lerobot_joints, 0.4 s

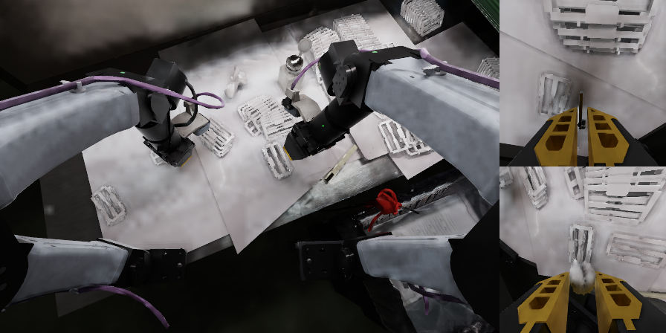R joints 9 91 58 -60 -23 -19, 237 -124 88, -11 38 -92, 44 -81 -39, 28. L joints -17 94 55 -53 0 24, 247 152 48, -3 1 -100, -66 -75 2, 8. Camera 55 -13 573, 29 -1 -96, -3 -100 0
{"right_j1.pos": 9.4, "right_j2.pos": 91.1, "right_j3.pos": 58.3, "right_j4.pos": -60.2, "right_j5.pos": -23.3, "right_j6.pos": -18.7, "right_grip.pos": 30, "left_j1.pos": -17.0, "left_j2.pos": 94.2, "left_j3.pos": 55.0, "left_j4.pos": -52.6, "left_j5.pos": 0.4, "left_j6.pos": 23.8, "left_grip.pos": 9}

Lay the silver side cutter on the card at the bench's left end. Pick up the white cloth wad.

{"right_j1.pos": 9.9, "right_j2.pos": 100.4, "right_j3.pos": 64.8, "right_j4.pos": -65.5, "right_j5.pos": -37.9, "right_j6.pos": -27.7, "right_grip.pos": 25, "left_j1.pos": -4.0, "left_j2.pos": 92.7, "left_j3.pos": 56.8, "left_j4.pos": -54.3, "left_j5.pos": 0.2, "left_j6.pos": 15.7, "left_grip.pos": 4}
